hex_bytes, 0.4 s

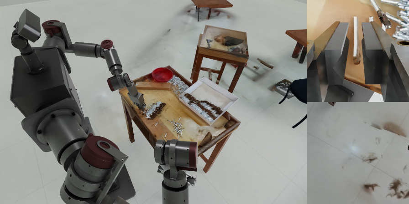R 110 767 263, 26 96 12, 89 -19 -41, 82. L -81 889 778, 16 96 25, 85 0 -53, 11. Camera 917, 0 73 69, 100 0 0

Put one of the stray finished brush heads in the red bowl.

8008008008008008000138037F9822800800800DF9
